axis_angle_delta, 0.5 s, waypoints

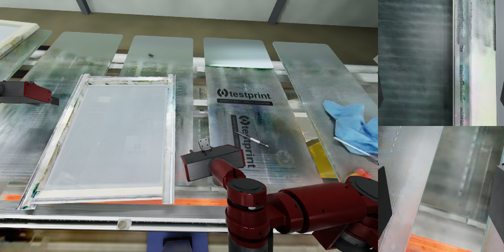R 406 -104 77, 55 11 -83, 20 -98 1, 51. L 629 468 93, 45 -1 -89, -2 -100 0, 60. Camera 227 -34 548, 51 -6 -86, -6 -100 4

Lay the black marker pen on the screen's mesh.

right position: 3.1 -12.9 -0.2; rotation: -0.04 0.09 1.00 14.0; gripper: 4.5
left position: 0.1 1.1 1.9; rotation: 0.08 1.00 -0.01 4.3; gripper: 6.1
